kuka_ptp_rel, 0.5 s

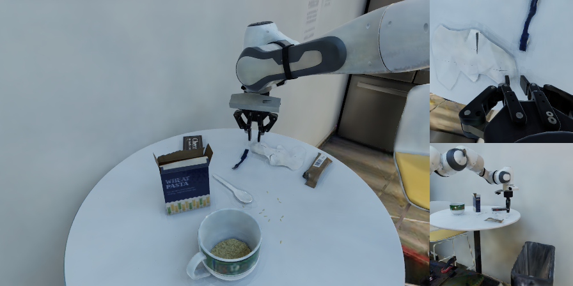R joints -10 50 -15 -63 12 111 50, 726 -247 34, -1 0 -100, 97 25 -1, 23. Camera 434 443 508, 45 -70 -55, -85 -52 -3

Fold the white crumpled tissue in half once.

PTP_REL {A1 0.11, A2 0.45, A3 -0.03, A4 -0.62, A5 0.20, A6 1.01, A7 -0.10}
GRIP(23.1)
